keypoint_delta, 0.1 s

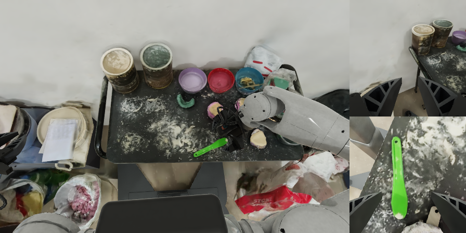R 179 747 191, -33 93 -15, -37 1 93, 79. L -428 527 136, 28 57 77, 94 0 -34, 35. Camera 784, 0 94 35, 100 0 0

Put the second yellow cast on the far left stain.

R559476550502509513534506532 L500500500496500501504500498
